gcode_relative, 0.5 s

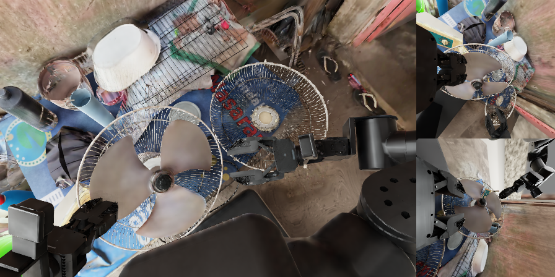R 215 -158 188, 48 82 -32, 87 -49 5, 47. L 292 144 251, 35 -47 -81, -75 -66 6, 0. Camera 157 -37 793, 24 -17 -95, -57 -82 1

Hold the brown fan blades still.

T1 G91 G1 X18.8 Y59.7 Z-3.7 A-7.7 B-4.2 C-2.7 S51.2
